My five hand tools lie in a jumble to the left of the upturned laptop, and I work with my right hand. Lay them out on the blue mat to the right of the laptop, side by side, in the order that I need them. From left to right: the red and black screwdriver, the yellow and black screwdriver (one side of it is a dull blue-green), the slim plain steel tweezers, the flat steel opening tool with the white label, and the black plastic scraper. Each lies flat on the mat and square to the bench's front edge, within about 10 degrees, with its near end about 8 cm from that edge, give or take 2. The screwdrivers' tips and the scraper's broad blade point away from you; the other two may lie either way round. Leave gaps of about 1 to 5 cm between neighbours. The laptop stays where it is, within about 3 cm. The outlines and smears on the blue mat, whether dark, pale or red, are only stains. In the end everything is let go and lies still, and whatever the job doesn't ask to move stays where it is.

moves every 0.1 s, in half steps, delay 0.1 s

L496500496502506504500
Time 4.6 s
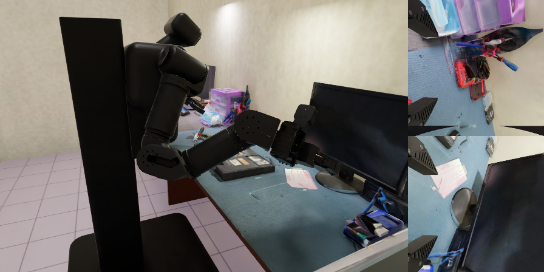C519 R594597444558557558570500429108e474579414 L506602650581559501503499400108e406584587

L493502491506510506500
L485504485511520515500
L482508477513528521500
L480506477515530521500
L478508472515530521500
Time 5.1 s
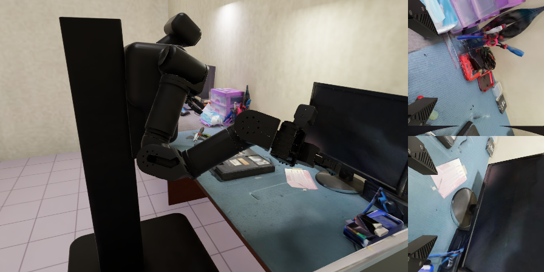C519 R594597444558557558570500429108e474579414 L503601646572569493484507402108e401578593

L478508474514530523500
L478508472514532523500
L478508474517532521500
L478508474517530521500
L476506472514530523500
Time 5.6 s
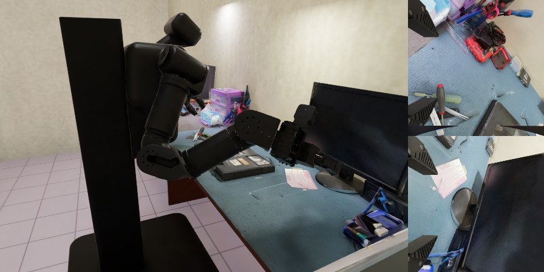C519 R594597444558557558570500429108e474579414 L498603640555583487456515412108e396568603

L478506472514532523500
L478506474514532523500
L478506474515532521500
L478506474515532521500
L476506474514530523500e497444538
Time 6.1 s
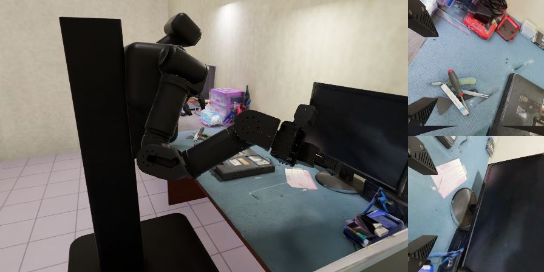C519 R594597444558557558570500429108e474579414 L492603634534593486430515430108e395557612

L478506474514530523500e499440538
L476504474517532521500
L478504476515530521500
L481504479511526519500
L485504483509520513500e508460523
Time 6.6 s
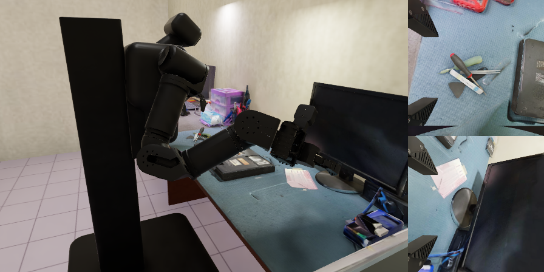C519 R594597444558557558570500429108e474579414 L487604629515599492414509450108e396547619

L487504485507516511500e505462518
L487502489507514511500
L489502491505512510500
L491502491505512508500
L493502491506510506500
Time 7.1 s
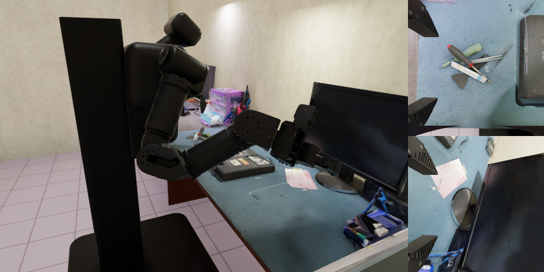C519 R594597444558557558570500429108e474579414 L485604626504600498407503464108e398540623

L493502491504510506500e509474513
L493502491503510508500e511470515
L494502496504506506500
hold
hold
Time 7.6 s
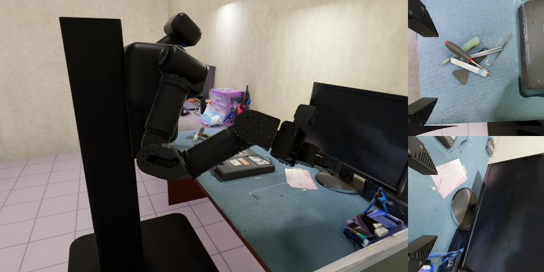C519 R594597444558557558570500429108e474579414 L483604624500600500405500470108e400536626

hold
L504502500502506500460
L512506501502514500460
L522510499506526500460
L526516498508534501460
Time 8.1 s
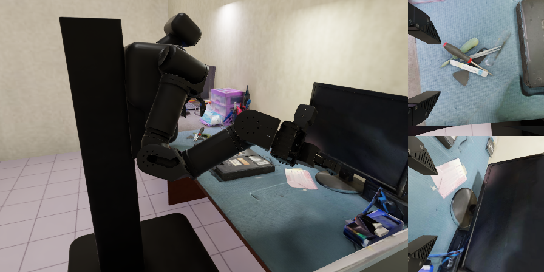C519 R594597444558557558570500429108e474579414 L485605625500600502403501477081e402535627

L528520496508538501465
L526522498508536503475
L514514499504522502487
L510514499504518500500
L514516499506522500500
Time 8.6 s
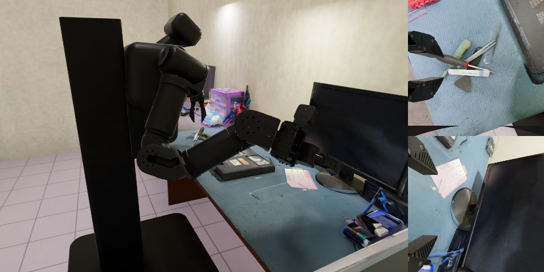C519 R594597444558557558570500429108e474579414 L492608624502600509400502504040e410531632

L512518497504522502500
L506512498502514502500
L504510500502512500500
L506510498502512500500
L506510498502512502500
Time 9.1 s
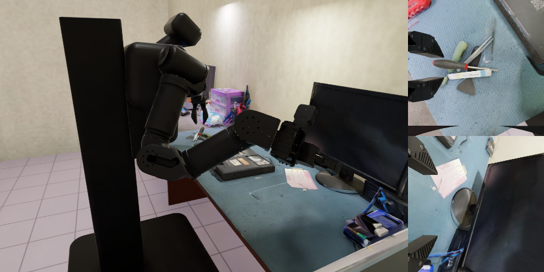C519 R594597444558557558570500429108e474579414 L495611624504599511402501520039e413530634

L506510498504512502500
L506510500504510500500
L502508498500506500500
L500506498500504502500
L500504498500504502500
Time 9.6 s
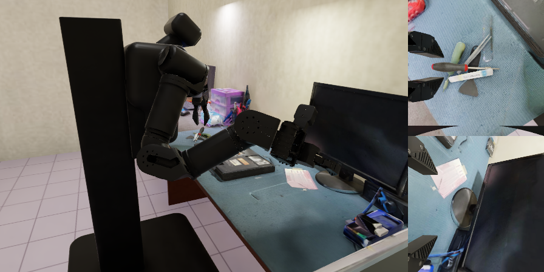C519 R594597444558557558570500429108e474579414 L497613624504599514404500528039e416529635

L500504498
L498504500
L498504500
L496502500
L496502498
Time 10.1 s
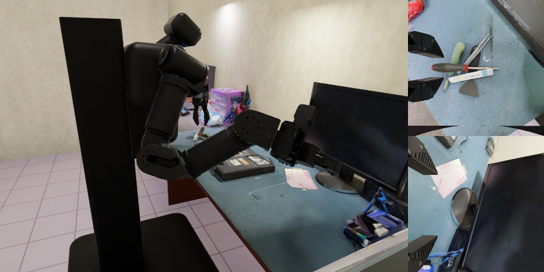C519 R594597444558557558570500429108e474579414 L497613624504599514404500529039e417528635

hold
hold
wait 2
L502520502
L504538504
L501548508
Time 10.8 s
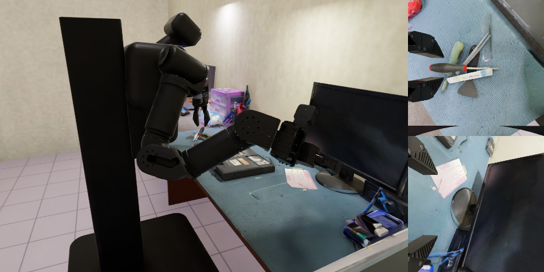C519 R594597444558557558570500429108e474579414 L497617624504599513404500529039e418528635

L499548508
L498528506
L498510504
L502504504
L502508502
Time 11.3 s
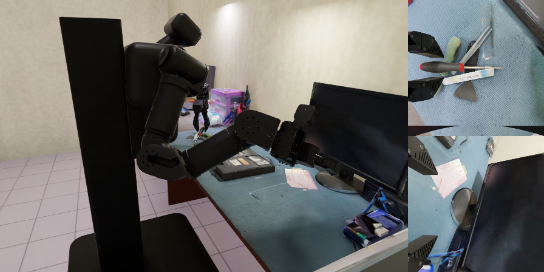C519 R594597444558557558570500429108e474579414 L497623625504599513404500529039e421528636

Re497494490 L502506502502500498461
Re497494490 L502502502502500498461
L498500500500500500470
L496500500500500502477
L498500500500500502477
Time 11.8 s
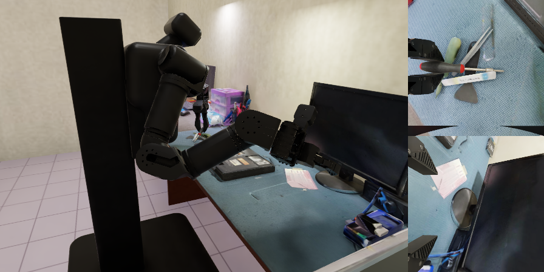C519 R594597444558557558570500429108e474579413 L498624625505599514404501529024e421528636

L498500500500500500477
R495496508504500502500 L506492498
R493492516506498504500 L516482495
R486484531509496509500 L531466486496498502490
R481480543513494511500 L547452481494494500490
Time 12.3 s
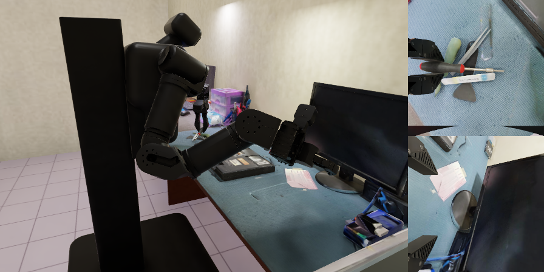C519 R592597447555557561571507430108e475579413 L498622623502599511404498528024e424527637

R479478549515494511460 L546450473488486503490
R479478549517494511460 L537456462480480507490
R479478551517494511460 L535460460477478508490
R479480549517494511460 L533462458475476510490
R477482551517494511471 L531464456475476510490
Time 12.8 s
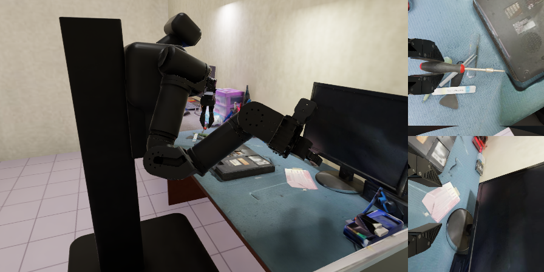C519 R586592459546553572572525436063e479581415 L505612611492599491401493512024e434522639

R477484551515494513480 L531466456477474510490
R476484555517494513491 L529468454475474510490
R476482555517494511500 L527470452475476510490
R474482552517494511500e513508511 L527472454475476510490
R474482552517494511500e515506511 L527472452473476510490
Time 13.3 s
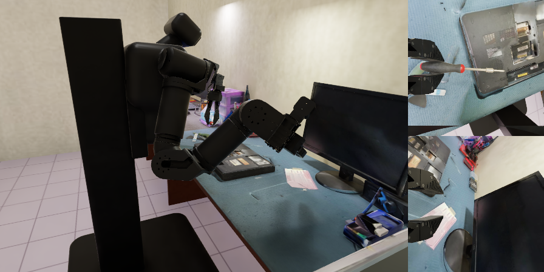C519 R581589470537547580571541443044e483584419 L510605599486593467402483493024e442520639

R477484547515494513500 L527472452473474512490
R479482549515494513500 L527472452475474512490
R479480551517494511500 L525472452475476512490
R476480553517494511500 L525472450473476512490
R477484547517496513500 L525472450475476510490
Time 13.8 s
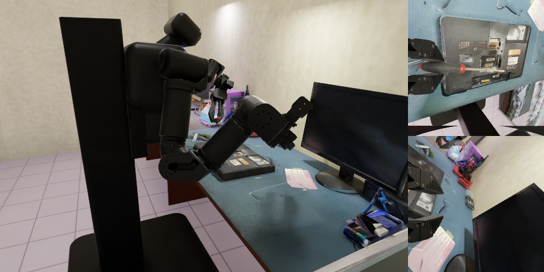C519 R574585483527538588568557454044e487586423 L516598585486580441408467478024e447520639

R479486539515496513500 L523472451475476512490
R477486541515494515500 L523472449473476512490
R477486545515494515500 L525474450473474512490
R477486545517494513500 L523472449473476512490
R475482548517494513500 L521470451475476512490
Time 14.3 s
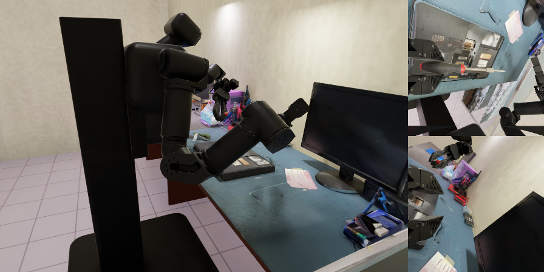C519 R568580494519528594562571466044e489585422 L521591571493560421420449468024e450522639

R475482548517494513500e498502504 L521470451475476512490
R475480548517494513500e492498493 L521470449473476512490
R473486546515494515500 L521472449473476512490
R473486546515492515500 L519470449473476512490
R475482546517492515500e489490479 L519468449473476512490
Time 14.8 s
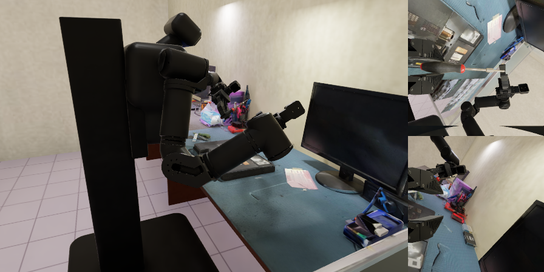C519 R562575507512514598553583482044e487586423 L528582557509537407437430466024e449525639

R475478548517494515500e486486469 L519468449473476512490
R467488546515492515500 L519468449473478512490
R467484546515492515500 L517468449473478512490
R473476546517494515500e495494490 L518466447471476512490
R477476545515494513500e497492486 L513468451473478512490
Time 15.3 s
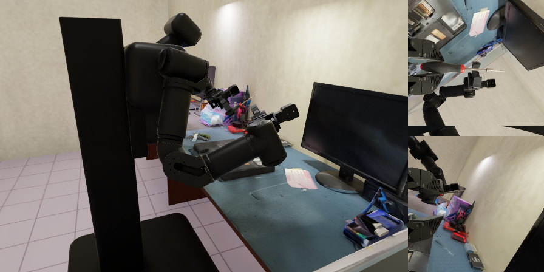C519 R557568519507499600543590498044e486585422 L534573544528515405453416473024e447529638

R476492528507494509500 L504482468483488507490
R480490523508496507500 L504484474488490505490
R484484523510496507500 L512482473485486507490
R484484525510496507500 L506482470485488507490
R489488519508496507500 L504486476488492505490
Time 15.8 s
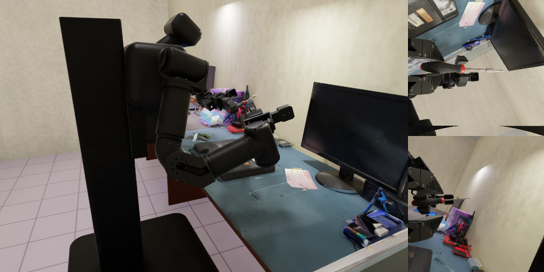C519 R553565525504491600537593507044e485585421 L537569537540504408462410480024e446532638

R493494514504498504500e503496492 L501490484494496504490
R495494510502498502500e503494488 L503492486496496504490
R489494511502496502500 L505488488494496502490
R489494511504498502500 L503490488494496502490
R493494510504498502500 L503492488494496502490
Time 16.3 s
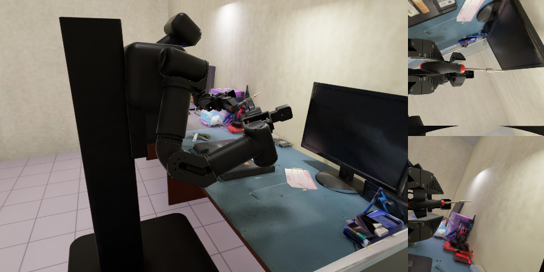C519 R551563527503488599534593510044e486585421 L538567535544500410466407484024e446533638

R493494510 L501492488494496502490
R493494510504498502500 L501492488496496502490
R493494508 L501492488496498502490
R496494506e501496490 L501494492
R498496504e501494488 L500496496
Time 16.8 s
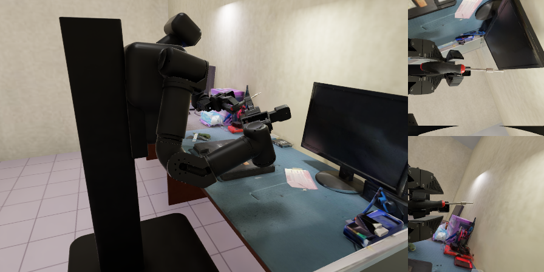C519 R551562529502486599533594512044e485586422 L538566533547497412468406486024e446534638

R494500502 L500496498
R494500502 L500496498
R496500502 L500496498
R496500502 L500496498
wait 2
R498498502502500502500 L502498498
R498498504 L502496496498498500490
L502498498
hold
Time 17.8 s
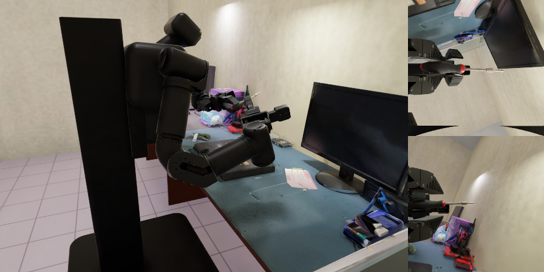C519 R550562530502485599532594513044e485585422 L538565532547496412468406487024e447535638

hold
hold
R495498518500498498500
R488496535500498496500
R483494547502498494500
R481494551502498494500
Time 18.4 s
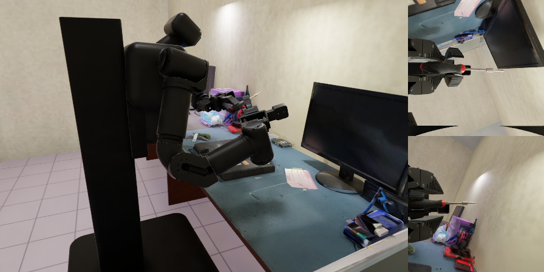C519 R548562535501486599534593513044e486586424 L538565532547496412468406487024e447535638

R486492535e508502503
R493494518e509494487
R496502506500498500460
R496502502500498500460
R500502500500500500467
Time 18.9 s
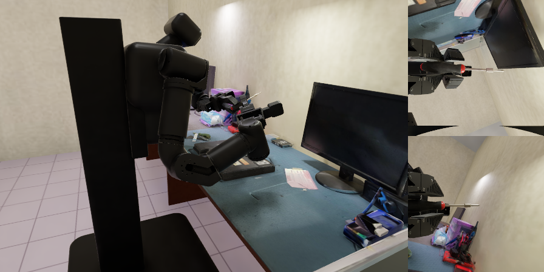C519 R546561540500484599535593515027e486587425 L538565532547496412468406487024e447535638

R500500500500500500480
R500500500500500500480
R500500500500500500480
L500500500500500502518
L500500502500500502518
R503502488 L491502515502502500516
R508504476496500500490 L484502529504502498508
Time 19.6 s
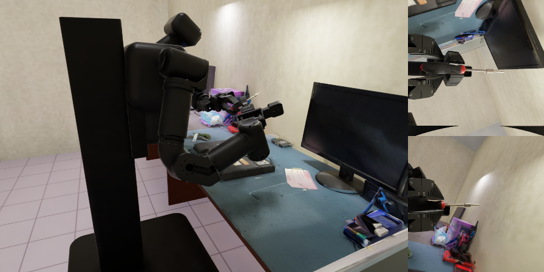C519 R546561540499484599535592515021e486586423 L537566533547497412469406487039e446534638

R511518463486504497490e503480458 L477512541513508493500
R507528456478506495490 L471522544521518489500
R499534454474506494490 L475528546527520488500
R497536456472506494490 L477528545529520488500
R495538458470506494490 L475526544529522486493
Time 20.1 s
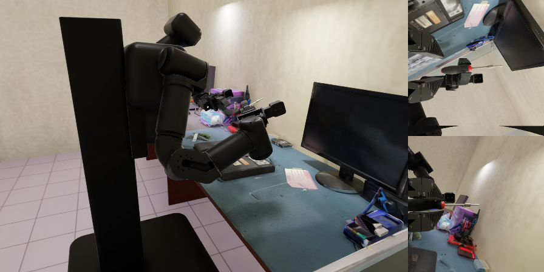C519 R547568530503503600538592496021e485581414 L529573543533510406459412476041e440530639

R495536458470506494490 L477524545529524486493
R495536456472506494490 L477526545531522486494
R495536456472506492490 L477526543531522486500
R495536456470506492490 L475524542529522488500
R493534457470504494490 L475524540529522486500
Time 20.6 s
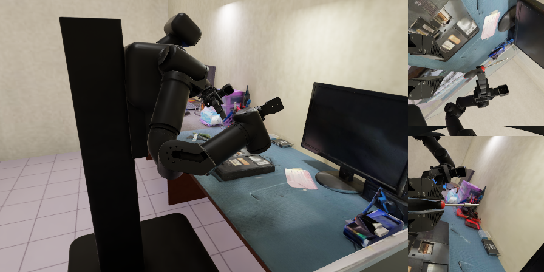C519 R546577520509525596542587473021e482574406 L522581552516531406444425465035e440527639

R493536457470504494490 L475524540529524486500
R495536456470506494490 L473524540529524488500
R495534456472506494490 L475524540529522486500
R495534458472506494490 L473526540527522486500
R495536458470506494490 L471526538527524488500
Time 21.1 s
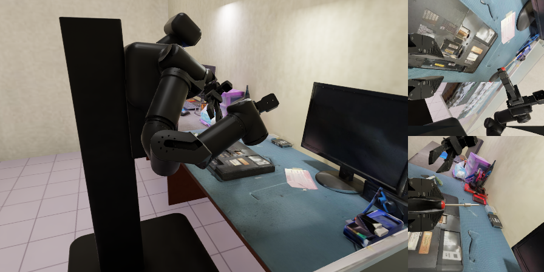C519 R545587508516551584544572447021e479567399 L513590564501557418426445461035e439524639

R493534457472504492490 L471526538529524488500
R495532458472504492490 L471526538529524488500
R495536456470506494490 L471526538529524488500
R495534458472506494490 L469528538529522488500
R495534458472506494490 L469528538527522488500
